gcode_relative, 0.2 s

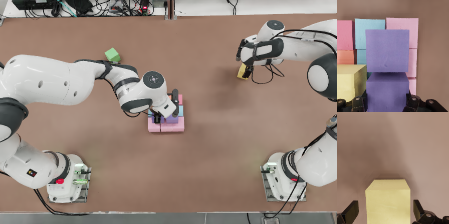R 533 -422 43, -1 0 -100, 93 -38 -1, 86. L 244 78 108, 0 2 -100, -100 0 0, 54. Camera -93 18 1039, 35 1 -94, -1 -100 -1

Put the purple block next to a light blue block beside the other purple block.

T1 G91 G1 X0.0 Y0.0 Z0.0 A0.0 B0.0 C0.0 S85.7
T2 G91 G1 X0.0 Y0.0 Z0.0 A0.0 B0.0 C0.0 S12.8
